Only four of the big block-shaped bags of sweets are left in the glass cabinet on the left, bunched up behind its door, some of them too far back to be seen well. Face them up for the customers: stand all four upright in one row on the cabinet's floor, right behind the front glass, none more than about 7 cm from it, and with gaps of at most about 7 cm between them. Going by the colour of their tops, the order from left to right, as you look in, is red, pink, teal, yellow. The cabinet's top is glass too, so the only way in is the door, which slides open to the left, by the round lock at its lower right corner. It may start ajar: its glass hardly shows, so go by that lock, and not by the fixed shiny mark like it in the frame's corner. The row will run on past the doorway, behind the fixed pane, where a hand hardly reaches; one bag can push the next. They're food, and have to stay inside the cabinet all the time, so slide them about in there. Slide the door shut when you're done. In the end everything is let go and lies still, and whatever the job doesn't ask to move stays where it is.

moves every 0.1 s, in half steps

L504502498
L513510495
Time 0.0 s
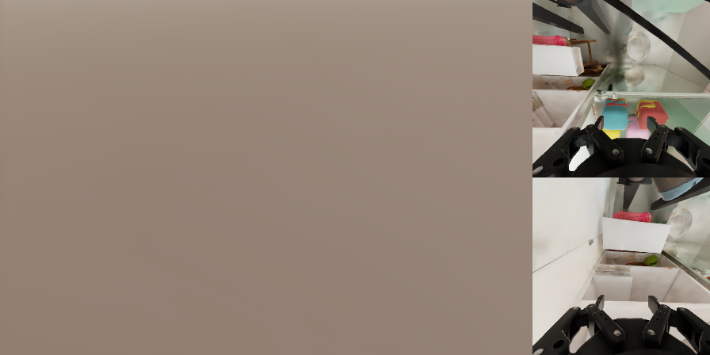C533 R373611378545586476546501589088 L467615547541588478548499588087

L527522491499500498500
L544538484497500495500
L560554476496500493500
L576572468495500491500
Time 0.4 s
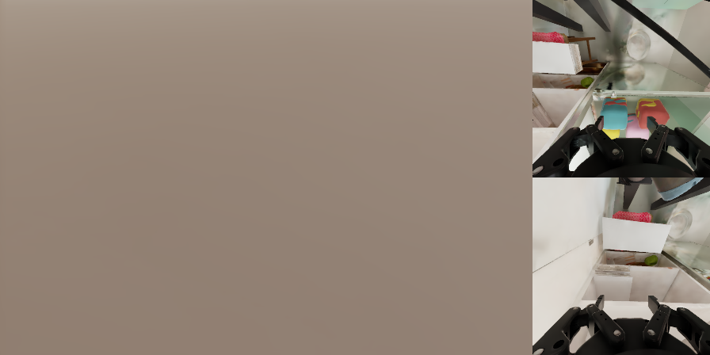C533 R373611378545586476546501589088 L471619545543587477548499588087

L586588461495500489500
L594604455494500488500
L596618451494502488500
L594630447493502486500
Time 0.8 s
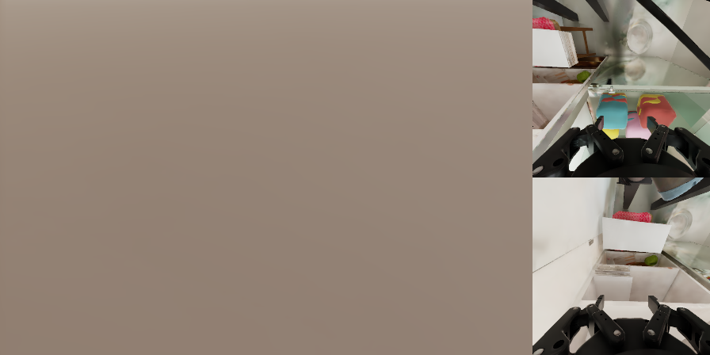C533 R373611378545586476546501589088 L482631540547585475548499588087

L589640446492502484500
L579646444492502484500
L568650443491500482500
L553652446491500482500
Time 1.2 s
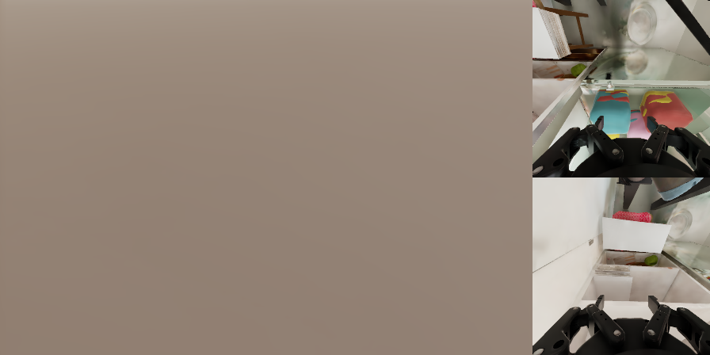C533 R373611378545586476546501589088 L493648534552581472549499587087

L540652446491500482500
L525648452491502482500
L510642454489502483500
L497634459489502483500
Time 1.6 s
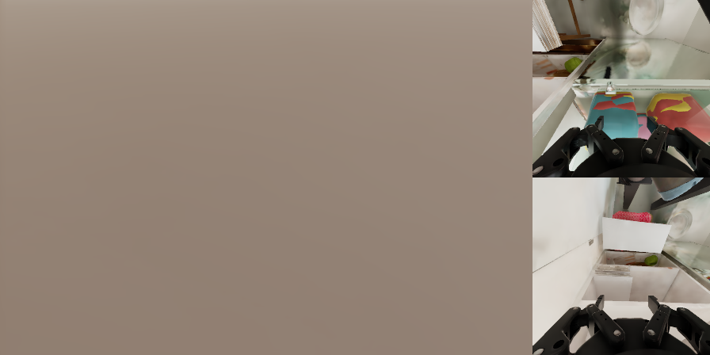C533 R373611378545586476546501589088 L497666528558575469549498587087

L485622463490502485500
L475610468490502485500
L468598472491502487500
L462584479491502487500
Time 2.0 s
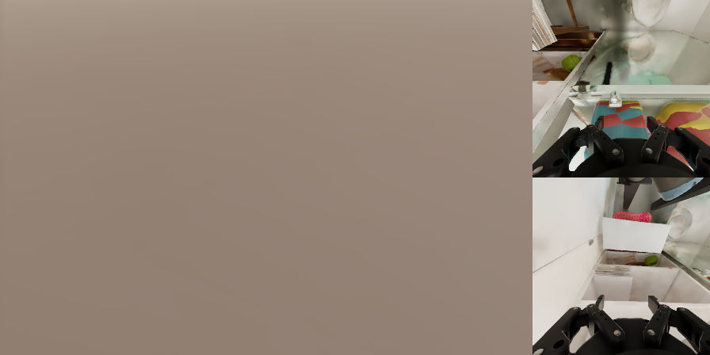C533 R373611378545586476546501589088 L494680524562570465550499587087

L460572482492502488500
L461560486493502490500
L465548489494502492500
L470536490495500494500
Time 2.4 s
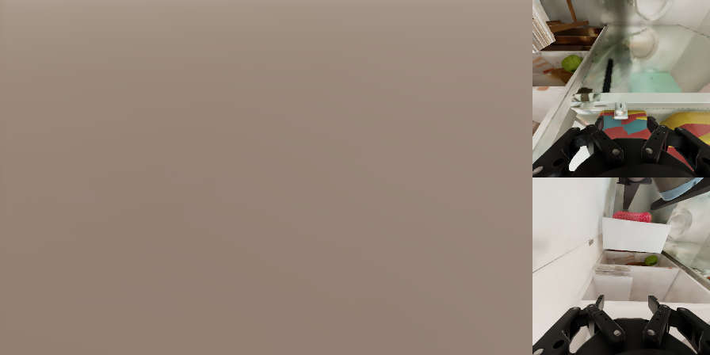C533 R373611378545586476546501589088 L490687522565566463550499586087

L477524494495500496500
L485514497
L490508498
L496504500
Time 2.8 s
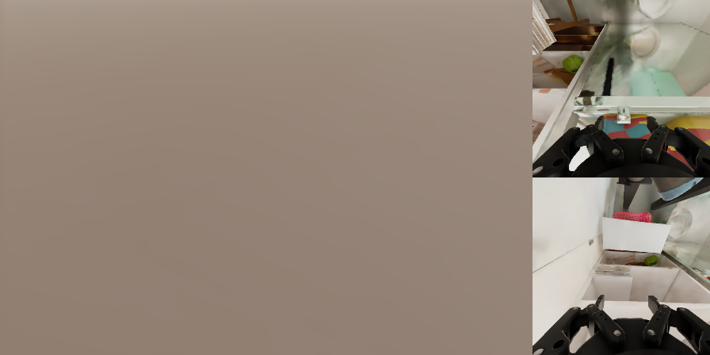C533 R373611378545586476546501589088 L488690521566565462550500586087

hold
hold
hold
hold
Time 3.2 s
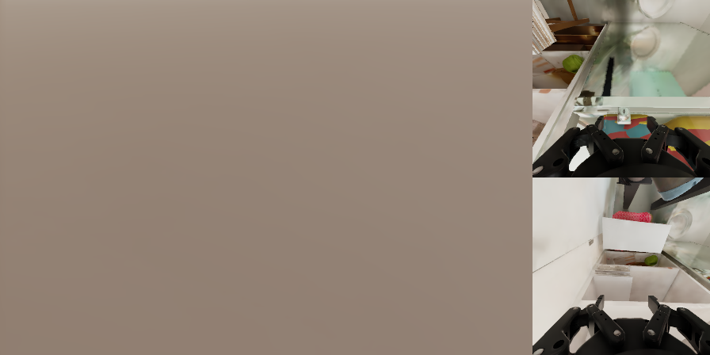C533 R373611378545586476546501589088 L488690521566565462550500586087

hold
L508508494500500500488
L517516489500500500488
L517516489500500500488
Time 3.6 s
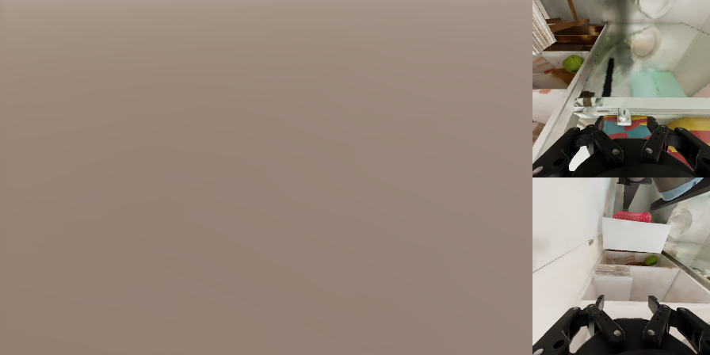C533 R373611378545586476546501589088 L488691521566565462550500586082

L524518486
L529522485500500500486
L525520487500500500488
L527522486500500500476
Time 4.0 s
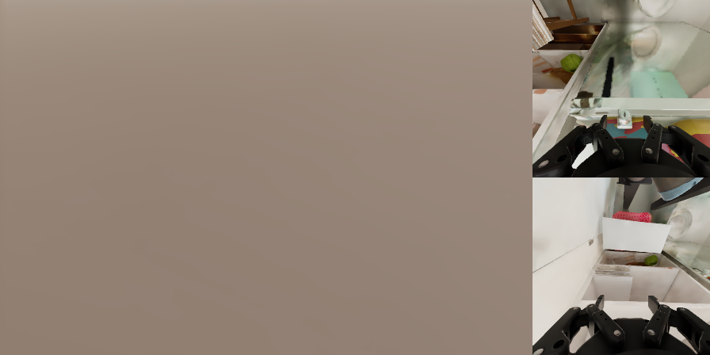C533 R373611378545586476546501589088 L491694519566565462550500586071

L528524484499500498476
L524520486499500498485
L526518489499500498482
L526516494500500500492
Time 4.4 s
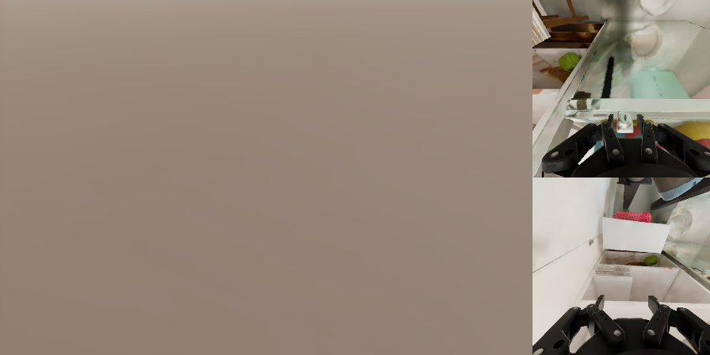C533 R373611378545586476546501589088 L494696518566564461550500586051

L523512502500500500494
L520508508500500500494
L515504512
L514502513
